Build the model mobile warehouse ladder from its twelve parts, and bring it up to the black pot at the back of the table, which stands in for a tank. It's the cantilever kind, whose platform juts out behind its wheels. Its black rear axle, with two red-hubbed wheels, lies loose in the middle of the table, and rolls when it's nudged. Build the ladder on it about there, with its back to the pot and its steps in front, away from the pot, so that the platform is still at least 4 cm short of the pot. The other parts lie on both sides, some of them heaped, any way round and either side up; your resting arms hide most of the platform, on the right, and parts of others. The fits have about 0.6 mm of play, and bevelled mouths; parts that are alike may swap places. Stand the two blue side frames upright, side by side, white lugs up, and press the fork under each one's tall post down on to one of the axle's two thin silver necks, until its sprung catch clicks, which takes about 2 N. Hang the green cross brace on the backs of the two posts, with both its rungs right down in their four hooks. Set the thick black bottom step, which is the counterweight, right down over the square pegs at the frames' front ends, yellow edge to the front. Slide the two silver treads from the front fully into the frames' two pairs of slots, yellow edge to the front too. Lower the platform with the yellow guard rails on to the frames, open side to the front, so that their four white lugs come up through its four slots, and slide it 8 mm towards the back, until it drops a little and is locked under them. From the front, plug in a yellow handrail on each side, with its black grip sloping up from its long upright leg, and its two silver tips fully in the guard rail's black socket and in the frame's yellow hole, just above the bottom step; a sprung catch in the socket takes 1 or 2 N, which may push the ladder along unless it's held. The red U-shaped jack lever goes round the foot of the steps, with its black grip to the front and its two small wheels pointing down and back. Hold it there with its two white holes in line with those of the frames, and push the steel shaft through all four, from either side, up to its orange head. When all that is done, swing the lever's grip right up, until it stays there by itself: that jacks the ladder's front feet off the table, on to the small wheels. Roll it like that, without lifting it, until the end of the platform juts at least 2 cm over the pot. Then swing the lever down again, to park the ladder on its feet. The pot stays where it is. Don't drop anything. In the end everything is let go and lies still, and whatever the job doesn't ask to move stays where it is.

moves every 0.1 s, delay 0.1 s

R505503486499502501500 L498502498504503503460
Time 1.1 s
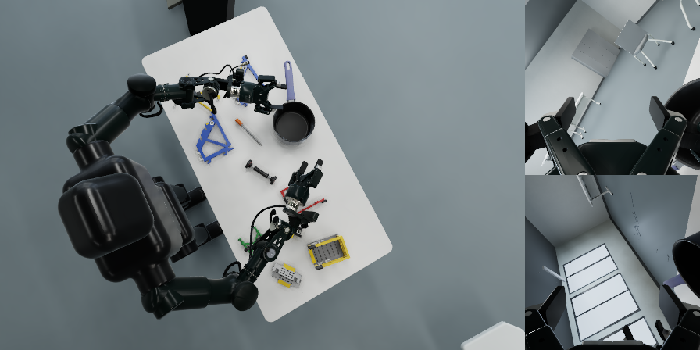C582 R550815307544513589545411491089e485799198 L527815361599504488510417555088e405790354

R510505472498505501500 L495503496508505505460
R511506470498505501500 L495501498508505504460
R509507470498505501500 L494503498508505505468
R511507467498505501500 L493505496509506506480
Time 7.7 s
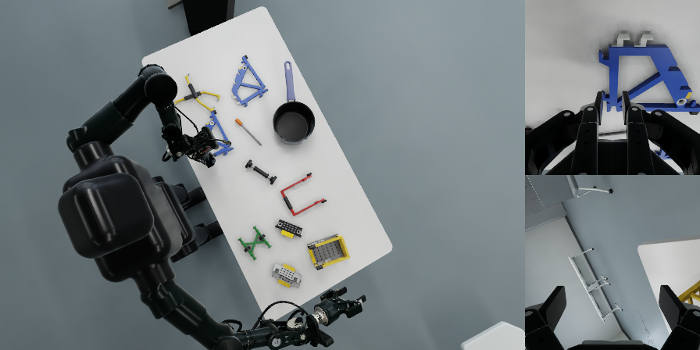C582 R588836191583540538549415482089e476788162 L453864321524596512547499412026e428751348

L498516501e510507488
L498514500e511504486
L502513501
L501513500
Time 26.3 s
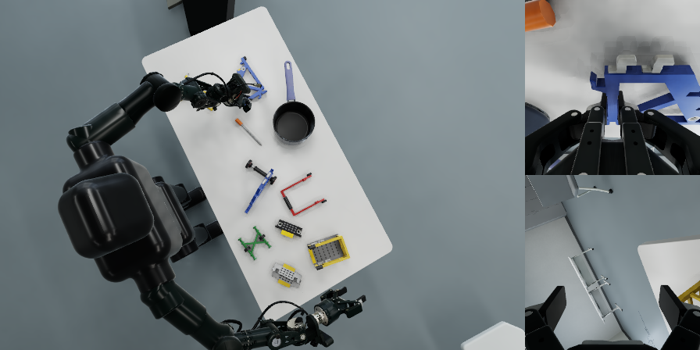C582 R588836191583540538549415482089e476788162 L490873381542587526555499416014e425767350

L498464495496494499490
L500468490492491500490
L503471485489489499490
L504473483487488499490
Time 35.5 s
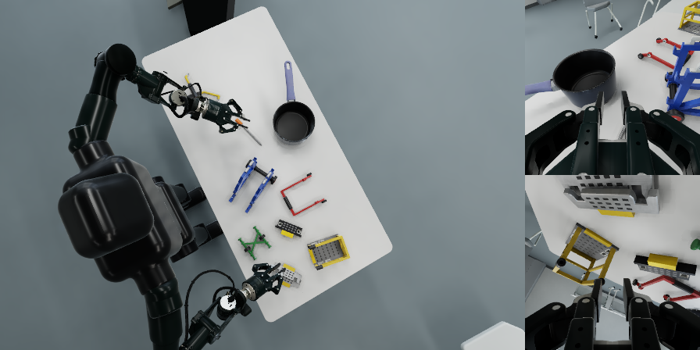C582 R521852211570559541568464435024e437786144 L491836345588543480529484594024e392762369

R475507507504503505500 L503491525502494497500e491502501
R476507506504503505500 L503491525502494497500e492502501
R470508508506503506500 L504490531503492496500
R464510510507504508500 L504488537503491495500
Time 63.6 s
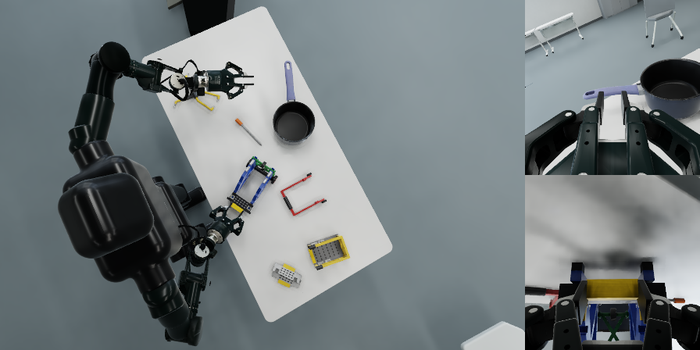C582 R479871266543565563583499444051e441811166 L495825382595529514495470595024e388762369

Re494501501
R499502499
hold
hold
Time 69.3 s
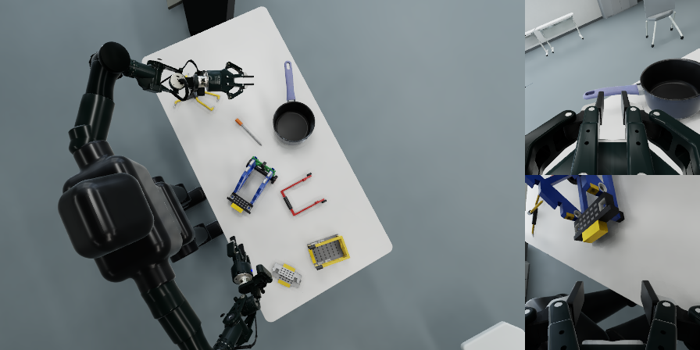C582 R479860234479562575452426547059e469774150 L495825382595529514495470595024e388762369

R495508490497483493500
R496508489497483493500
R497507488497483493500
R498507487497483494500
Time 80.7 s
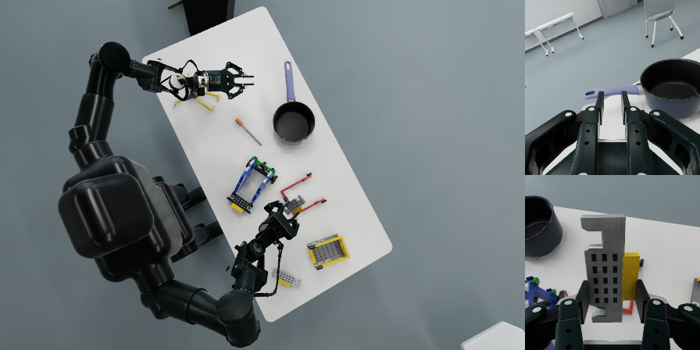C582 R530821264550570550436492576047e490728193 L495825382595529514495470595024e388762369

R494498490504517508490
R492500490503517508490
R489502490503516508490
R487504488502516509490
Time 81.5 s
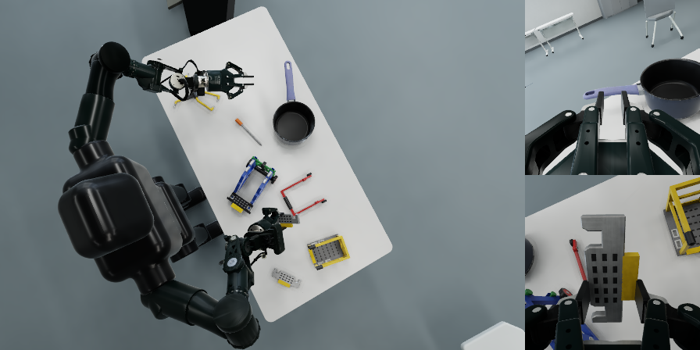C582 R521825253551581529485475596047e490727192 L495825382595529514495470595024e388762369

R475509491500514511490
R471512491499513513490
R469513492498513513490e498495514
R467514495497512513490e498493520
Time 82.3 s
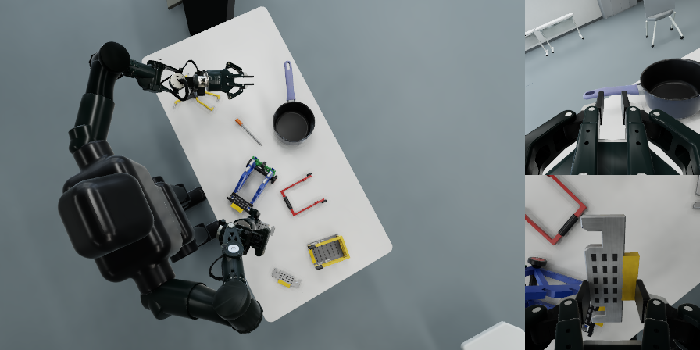C582 R497834249524597509531483594047e491727201 L495825382595529514495470595024e388762369

R480512509499504509490e497496524
R478512516499505511490
R479513514499505510490
R481515517500505510490
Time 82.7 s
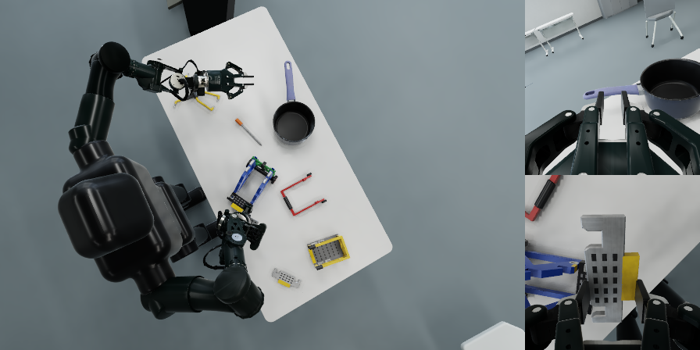C582 R488839253510599506541491591047e491729209 L495825382595529514495470595024e388762369

R479518521500505511490e500511527
R479519522500505511490e499511529
R486520523501505509490
R489522524501506509490
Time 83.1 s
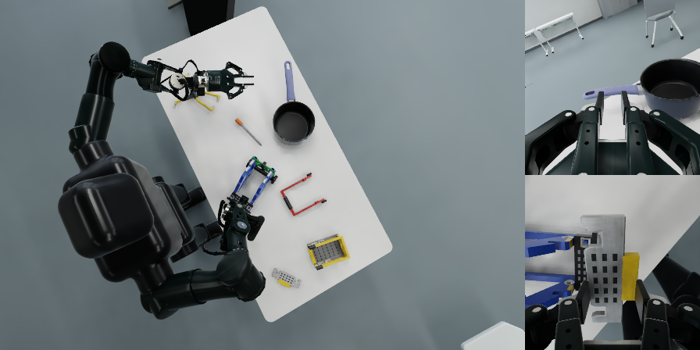C582 R480846261495600506549497587047e492734218 L495825382595529514495470595024e388762369

R490519519501506508490
R495517515501504505490
R500515513500502503490e497511516
R501512512e496508516
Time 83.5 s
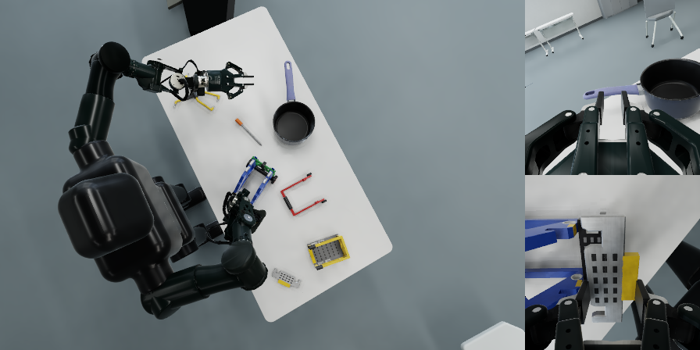C582 R478853268487599509556500583047e493742223 L495825382595529514495470595024e388762369

R502508507
R501507505
R502506505
R502506505
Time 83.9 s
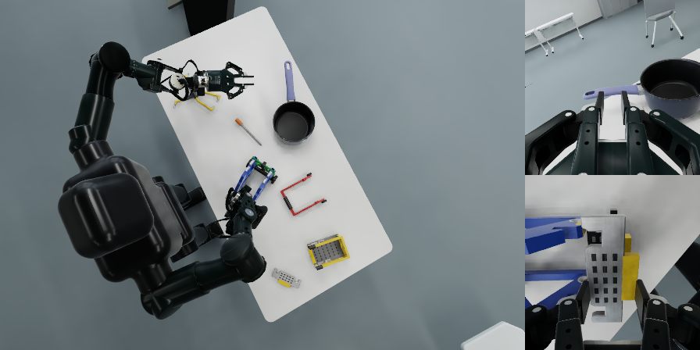C582 R479856272486599508556501583047e492745227 L495825382595529514495470595024e388762369

R502506504
R501506504
R502505505
R501504504
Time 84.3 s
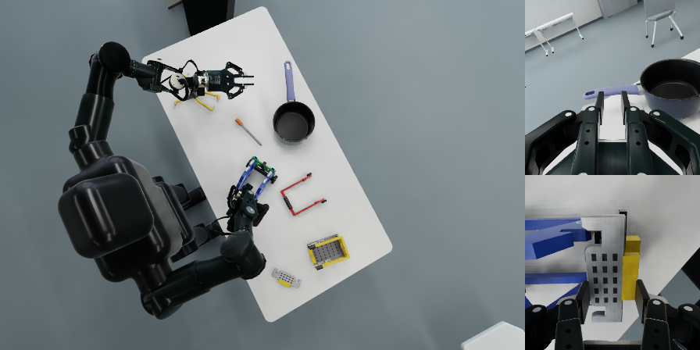C582 R480858274486599508556501583047e492747228 L495825382595529514495470595024e388762369

R500503502
hold
hold
hold
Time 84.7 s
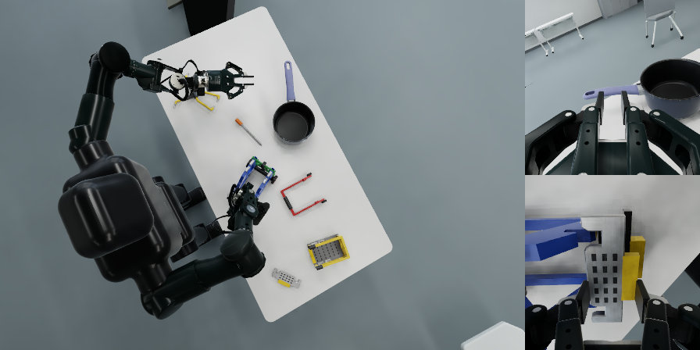C582 R481859274486599508556501583047e492748229 L495825382595529514495470595024e388762369

hold
R501501503
R504501506501500500490
R505502507
R504502507
R503501505
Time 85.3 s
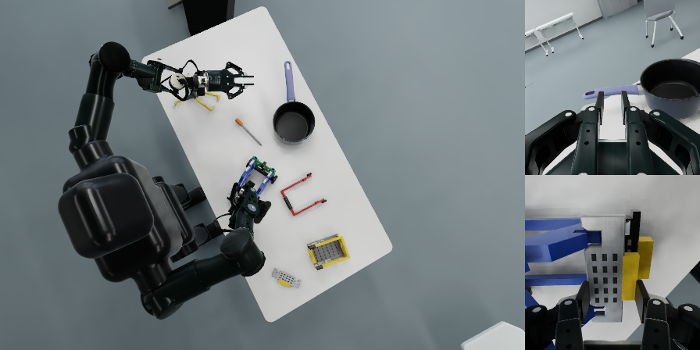C582 R482860276486599509556500583047e492749230 L495825382595529514495470595024e388762369

R503501505
R504501506
R503501505
R503501505
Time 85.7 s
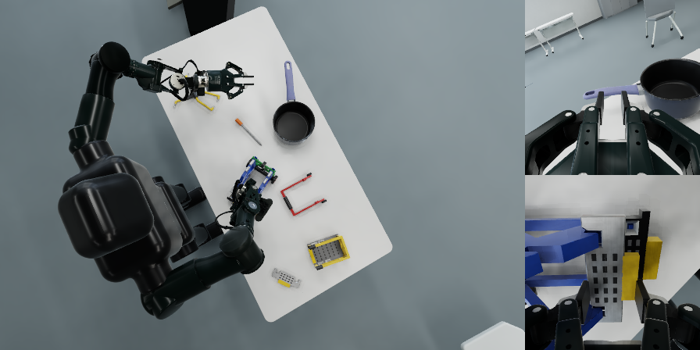C582 R483860278486599509556500583047e491750231 L495825382595529514495470595024e388762369

R503500506
R503500505
R502500503
hold
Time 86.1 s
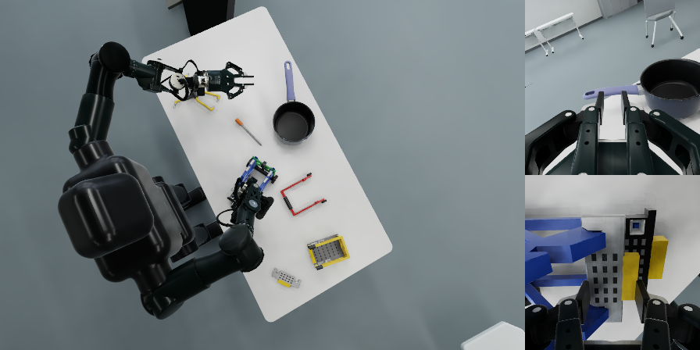C582 R484860280486599509556501583047e491751232 L495825382595529514495470595024e388762369

hold
hold
R501500501500500500514
R500500501500500500506
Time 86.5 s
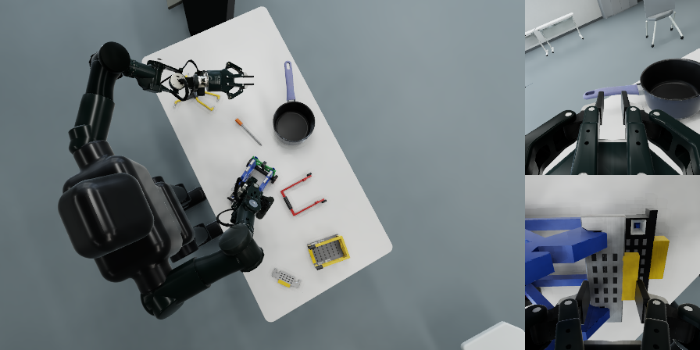C582 R484860280486599509556500583047e491751232 L495825382595529514495470595024e388762369

hold
hold
hold
hold
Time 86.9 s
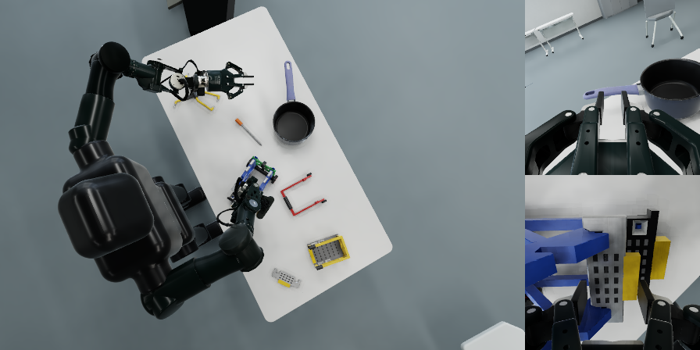C582 R485860280486599509556500583052e491751233 L495825382595529514495470595024e388762369

hold
R501500502
R503499504
R505499506
R505500506
R503500504
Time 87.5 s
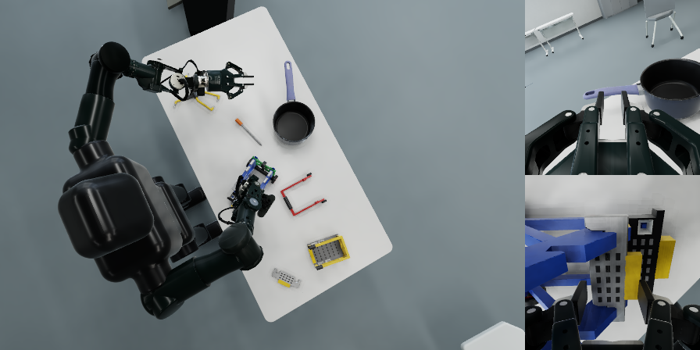C582 R486860282486599509556501583052e490752233 L495825382595529514495470595024e388762369

R501500502
hold
hold
hold
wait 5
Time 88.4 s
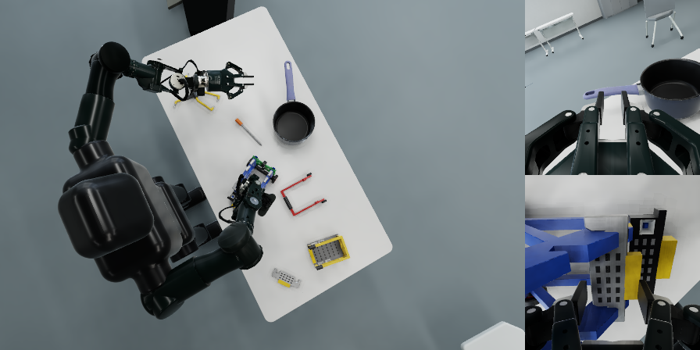C582 R486860282486599509556501583052e490752234 L495825382595529514495470595024e388762369

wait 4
R500495498
R499490496
R501481495
R502474496
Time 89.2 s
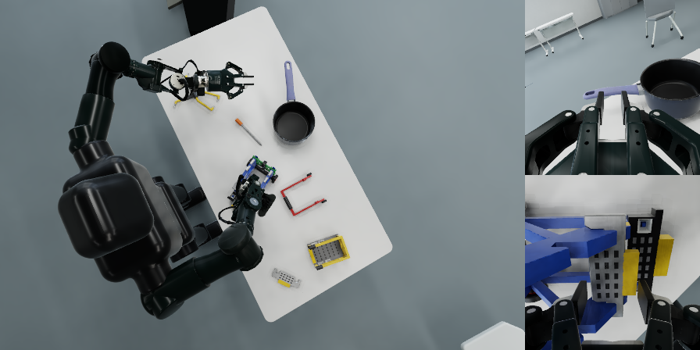C582 R486858282486599509555500583052e490749233 L495825382595529514495470595024e388762369

R505471492
R507472488
R512481477500499500505
R516490469500498499505
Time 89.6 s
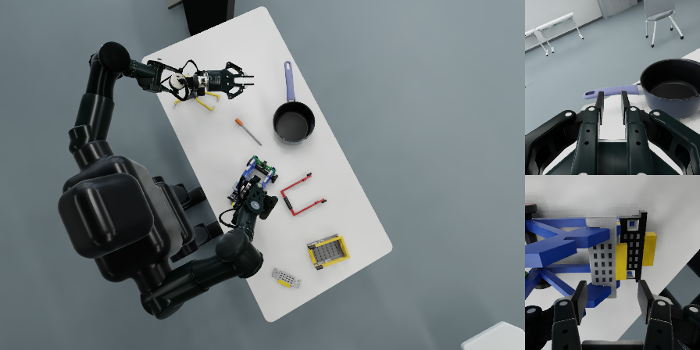C582 R488847278486598510555500584053e490741229 L495825382595529514495470595024e388762369

R513495470
R513497470500499500500e500486486
R514499467e499486486
R515499465500499500500
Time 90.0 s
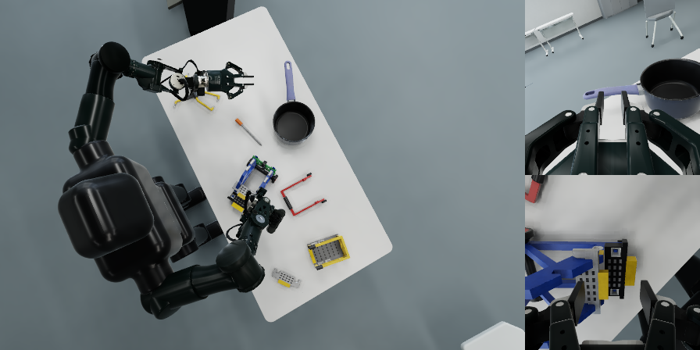C582 R494846267486599510553499585057e491735221 L495825382595529514495470595024e388762369

R515500466501499500500
R515502465
R514502465500499500500e500493487
R514504465e499494490
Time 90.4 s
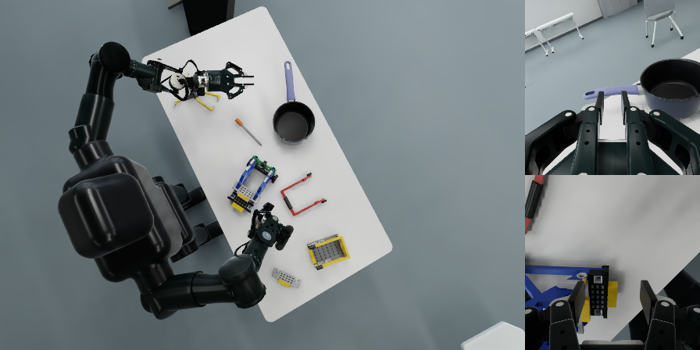C582 R500846255487599511551497586057e492733214 L495825382595529514495470595024e388762369

R515504466500499500500
R514505466500499500500
R514507466500499500500
R514508466
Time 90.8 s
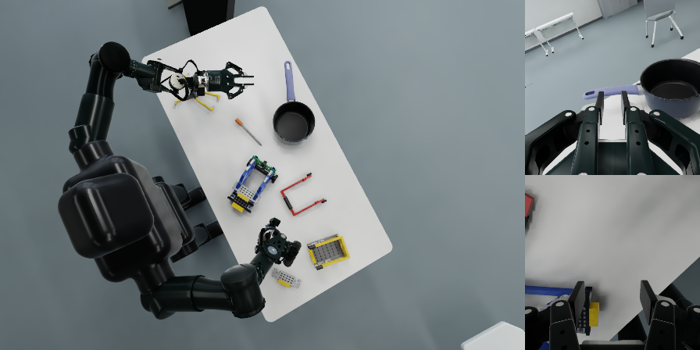C582 R507848240487598511548496588057e493732208 L495825382595529514495470595024e388762369

R514508466501500500500e502504491
R514509466e502505492
R514510465500499500500
R514511466
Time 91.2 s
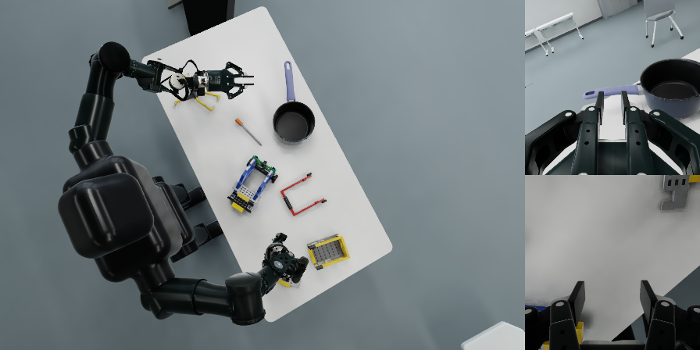C582 R513851227487598513546495589057e494734203 L495825382595529514495470595024e388762369

R513512466500500501500
R513513466500499500500
R513514466
R511514467500500501500
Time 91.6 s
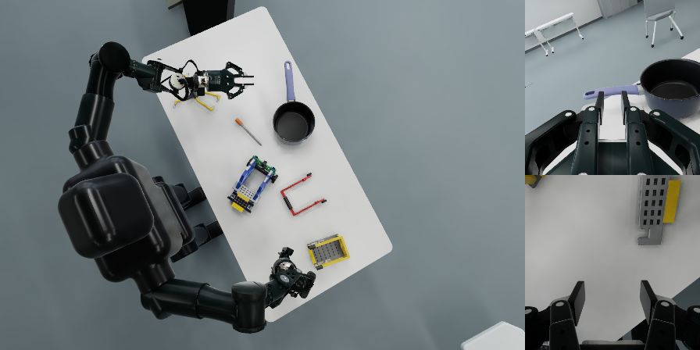C582 R519855215487598513544493590057e496739197 L495825382595529514495470595024e388762369

R510513470
R508512474499500500500
R506510479
R502506487
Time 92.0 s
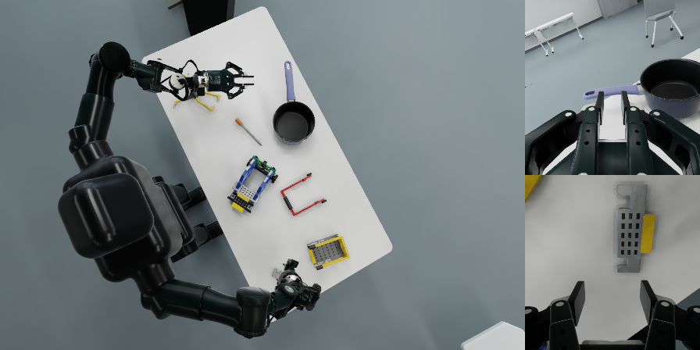C582 R524860205487598514543493590057e497745193 L495825382595529514495470595024e388762369

R502505489500500500500
R503505490
R502505489
R501505491e500508491
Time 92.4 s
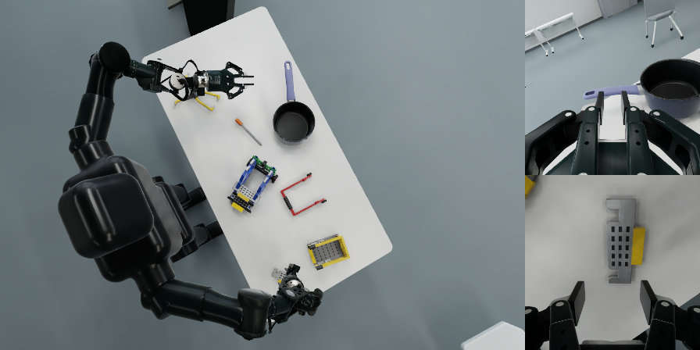C582 R525862201487598514542493590057e498748191 L495825382595529514495470595024e388762369

R501504492e499508490
R502504491
R501504491500500501500
R501504492
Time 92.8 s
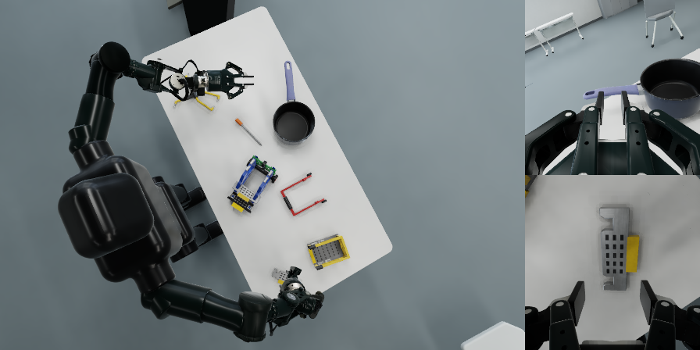C582 R526863199487598514542493590057e498750189 L495825382595529514495470595024e388762369

R500503495
R499501497
hold
hold
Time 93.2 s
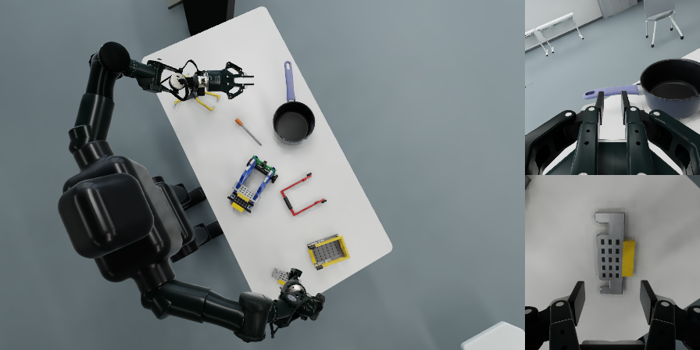C582 R527864197487598514542492590057e498752189 L495825382595529514495470595024e388762369

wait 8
R499511501
R498520501
R497517501
R498514501
R500514502
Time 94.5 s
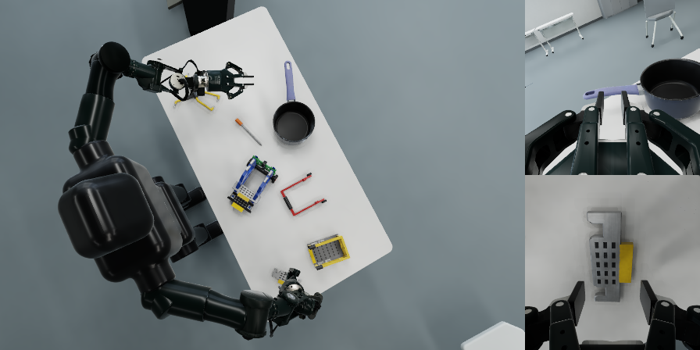C582 R526869197486598514542493590057e498756190 L495825382595529514495470595024e388762369

R499514502
R500508502
R500507502
R501507502e499507496
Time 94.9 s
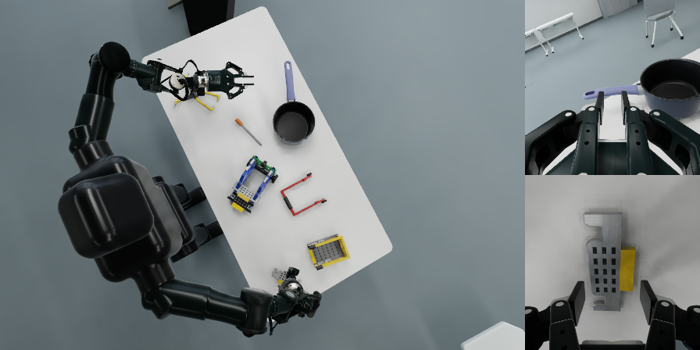C582 R525874197486598514542493590057e498760190 L495825382595529514495470595024e388762369

R500508502e499509495
R501505499
R500506499
R500507500
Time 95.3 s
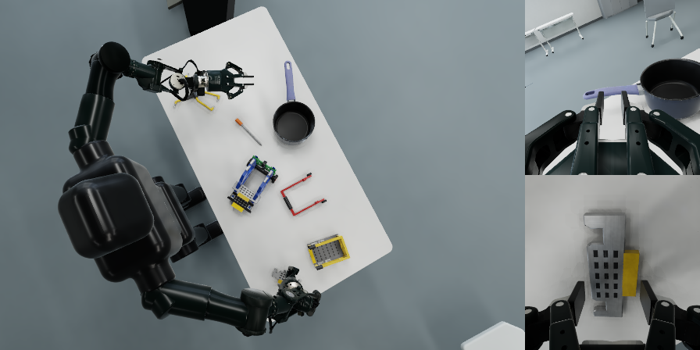C582 R525876197486598514542493590057e498762190 L495825382595529514495470595024e388762369

R500506502
R500503502500500500460
R500501502500499500460
R500501501500499500460
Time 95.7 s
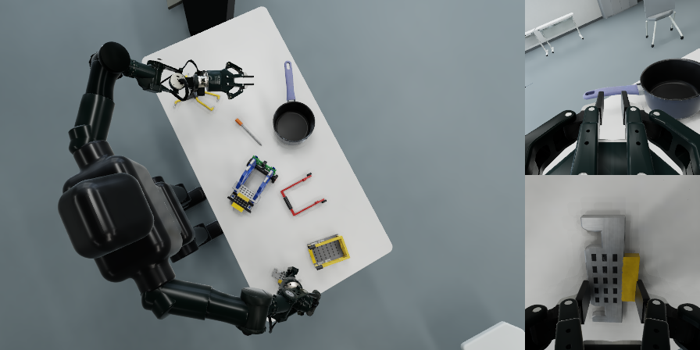C582 R525878197486598514542493591047e498764190 L495825382595529514495470595024e388762369

R500501501501500500460
R500501501501500500460
hold
hold
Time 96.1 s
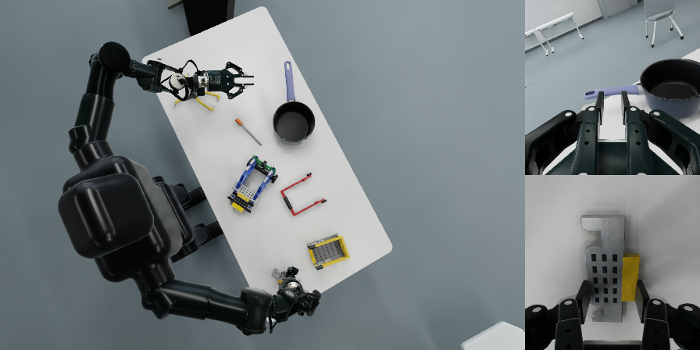C582 R525878197486598514542493591047e498764190 L495825382595529514495470595024e388762369

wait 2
R500490500
R500479499
R503469500
R503466502
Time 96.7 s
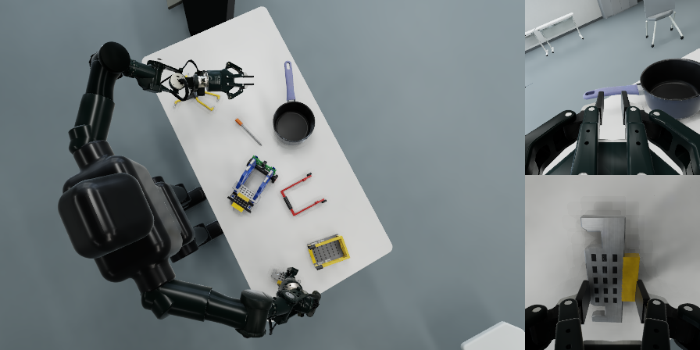C582 R524873197485598514541493591047e498759189 L495825382595529514495470595024e388762369

R496472515500501499490
R490480525
R489486524501501500490e497484497
R489489523e497487498
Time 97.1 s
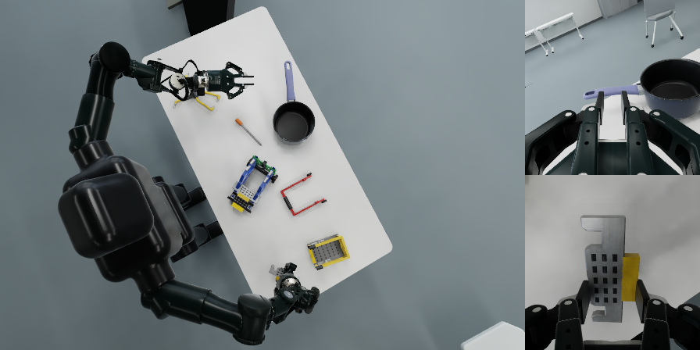C582 R522864202486598514543493590047e497749188 L495825382595529514495470595024e388762369

R486491528500502500490
R483491533
R489493523
R489493522500501500490
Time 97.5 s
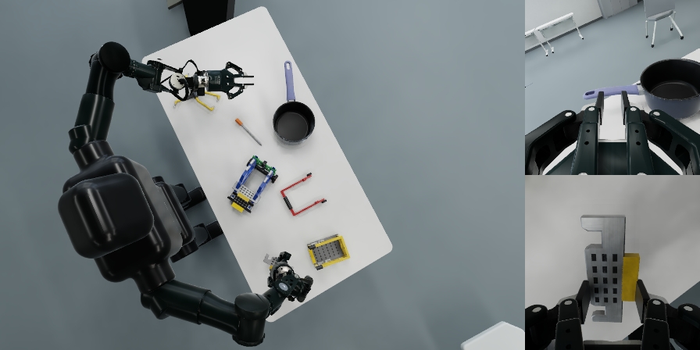C582 R516860213486598514545493589047e496744189 L495825382595529514495470595024e388762369

R486492527
R482491533501500500490
R488494522
R488494521500500500490e499490517
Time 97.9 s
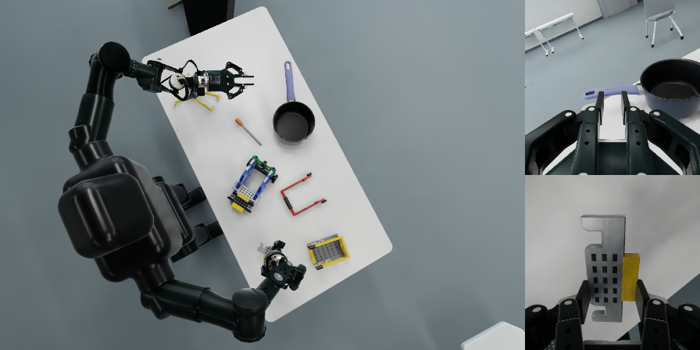C582 R510858224487598515547493588047e496741193 L495825382595529514495470595024e388762369

R485492527499502500490e498488522
R483490532
R488494521
R488494521500500500490
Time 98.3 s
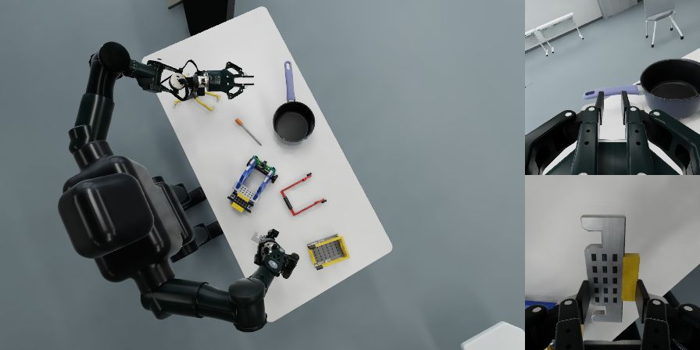C582 R505855234487598515549494587047e495737200 L495825382595529514495470595024e388762369

R485493526
R482491532500500500490
R488494521e496492519
R488494521500500499490e495492520
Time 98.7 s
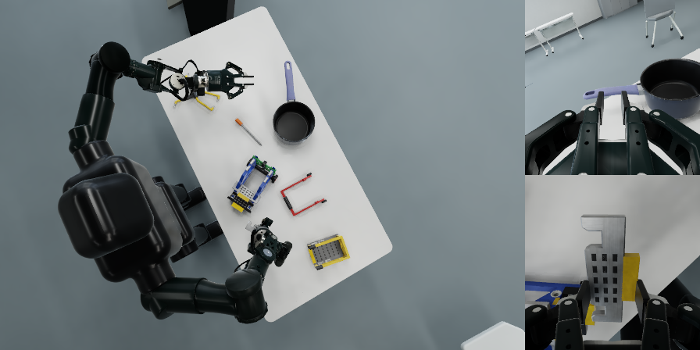C582 R499852244487598515550494586047e495735205 L495825382595529514495470595024e388762369

R486493526
R482491532500501500490
R488494521
R488494520
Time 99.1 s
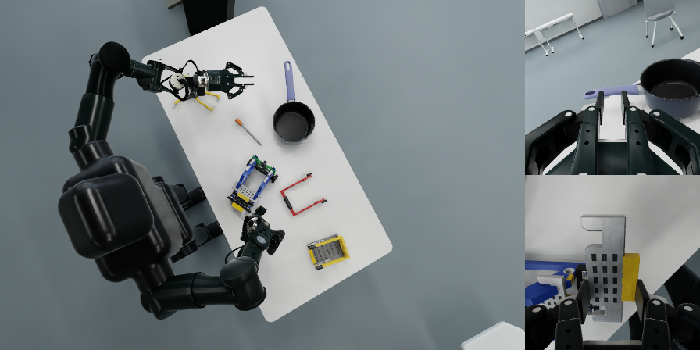C582 R493850254487598515552494585047e493733213 L495825382595529514495470595024e388762369

R485493526500501500490
R483492532
R490495520e491495520
R490495521500500499490e490495520
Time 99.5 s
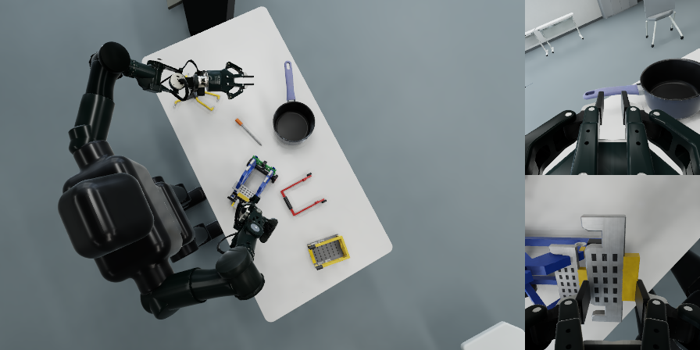C582 R487847264487598515554494584047e491733219 L495825382595529514495470595024e388762369

R489494525
R487493527500501499490
R495500522
R500505518
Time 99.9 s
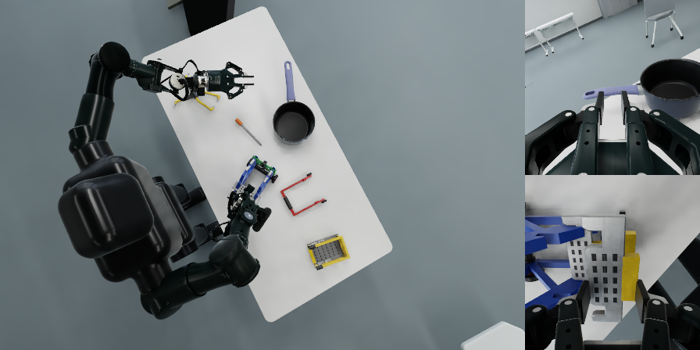C582 R483845273488598515555494583047e488732226 L495825382595529514495470595024e388762369

R502507513
R502507509
R503506507
R502505506
